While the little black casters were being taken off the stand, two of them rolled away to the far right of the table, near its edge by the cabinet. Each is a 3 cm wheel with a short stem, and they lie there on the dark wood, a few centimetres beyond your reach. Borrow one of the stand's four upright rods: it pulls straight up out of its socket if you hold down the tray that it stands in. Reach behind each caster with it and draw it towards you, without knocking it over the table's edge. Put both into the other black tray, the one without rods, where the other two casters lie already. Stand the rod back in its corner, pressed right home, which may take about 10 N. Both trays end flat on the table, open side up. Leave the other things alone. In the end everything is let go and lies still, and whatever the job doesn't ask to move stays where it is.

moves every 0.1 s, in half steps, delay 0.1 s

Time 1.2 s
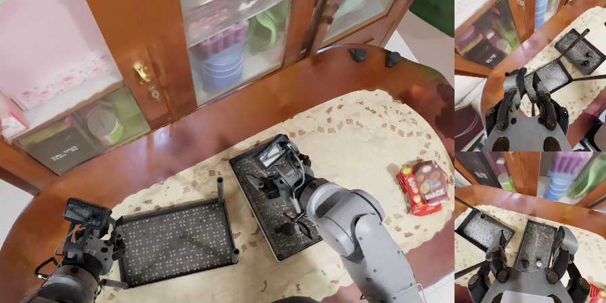C573 R519745322444556561573498569095e595735221 L449735289520562575596503472007e456732175

R478516460500488500492 L598578518483512505500e507500511
R476516460498488499488 L588596509482508504500e506500502
R476514461498488499492 L576608502481506506500
R476512468500488500489 L565618496482502504500
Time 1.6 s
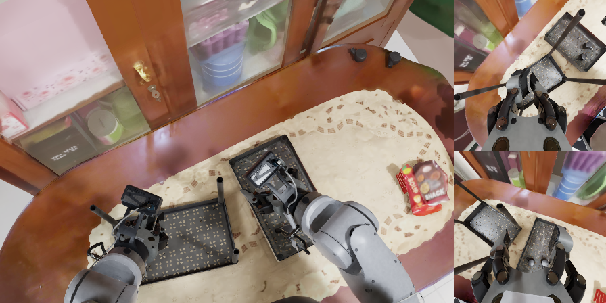C573 R514748314439557556567499574080e597733218 L467751293522571566594503466000e459732177

R479512471500490500493 L557624491483498505500
R480512474500490500491 L543628488483496505500
R480512478500490500495 L535626487484496503500
R483510483498494499494 L523612489489496502500
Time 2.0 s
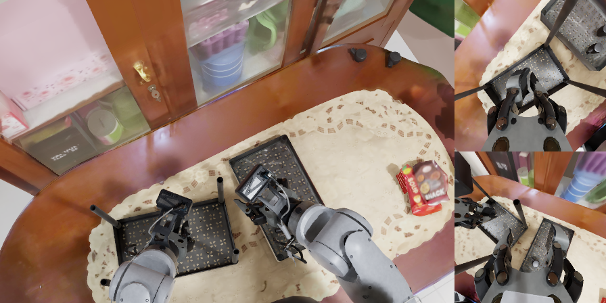C573 R509750308435556551561499579068e598733216 L477776292518579559594502467000e463733177

R485510484498494499500 L518600492491496501500
R486506486500494500495 L511574498
R489504490 L506550502
R494504494 L501520504
